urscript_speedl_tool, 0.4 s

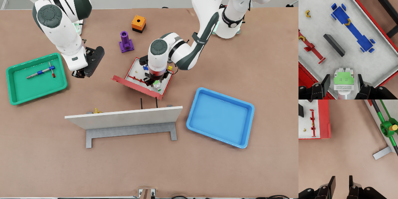R -289 771 406, 0 100 0, -40 0 -92, 30. L 25 990 449, 0 100 1, 91 0 42, 56. Camera 1043, -1 94 33, 100 1 0

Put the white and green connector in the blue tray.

speedl(in_tool([0.000, 0.000, 0.000, 0.00, 0.00, 0.00]), a=5) # right
rq_move(170) # right
speedl(in_tool([0.000, 0.001, 0.003, -0.02, 0.00, 0.02]), a=5) # left
rq_move(210) # left
